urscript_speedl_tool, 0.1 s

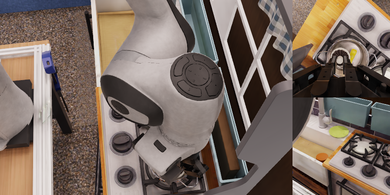R 63 729 249, -1 100 -1, -68 0 73, 13. Camera 803, 0 88 48, 100 0 0

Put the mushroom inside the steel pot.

speedl(in_tool([0.000, 0.000, 0.000, 0.00, 0.00, 0.00]), a=5)
rq_move(166)
